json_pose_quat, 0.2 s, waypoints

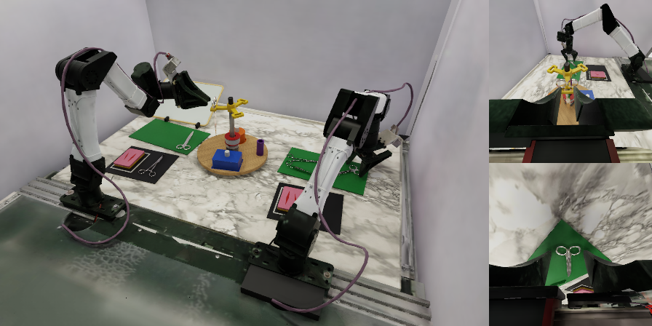R 474 -416 22, 10 -13 -99, -77 -63 0, 73. L 374 105 228, 20 -97 12, -98 -20 -4, 30. Camera -473 -370 673, 75 29 -59, 37 -93 0
{"right": {"position": [0.474, -0.416, 0.022], "rotation": [0.035, 0.900, -0.427, 0.074], "gripper": 0.073}, "left": {"position": [0.374, 0.105, 0.228], "rotation": [0.463, 0.507, -0.429, 0.587], "gripper": 0.030}}

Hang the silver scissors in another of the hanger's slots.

{"right": {"position": [0.474, -0.420, 0.012], "rotation": [0.035, 0.900, -0.427, 0.072]}, "left": {"position": [0.364, 0.127, 0.228], "rotation": [0.469, 0.522, -0.416, 0.578]}}
